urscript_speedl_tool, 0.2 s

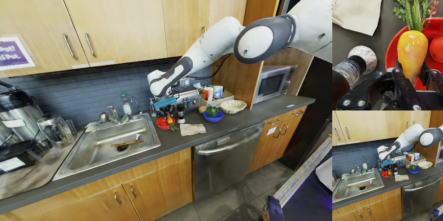R -23 388 673, 20 98 2, -97 20 -16, 29. Camera 600, -5 43 90, 99 12 0

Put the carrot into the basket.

speedl(in_tool([0.067, -0.048, -0.192, -0.02, 0.02, 0.09]), a=5)
rq_move(253)
